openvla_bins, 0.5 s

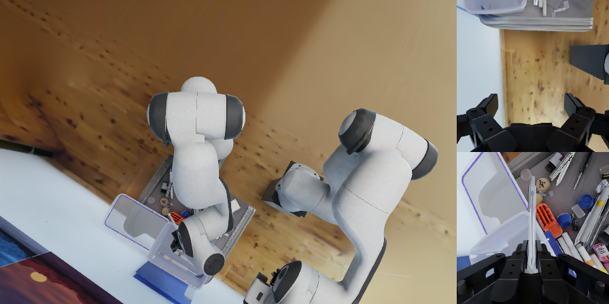R -188 330 1073, -45 1 89, 80 -44 41, 9. L 128 445 882, -2 20 98, 52 -83 18, 85. Camera 1259, 0 -16 -99

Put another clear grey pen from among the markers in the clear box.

145 174 122 121 114 86 0 128 128 128 128 128 128 255
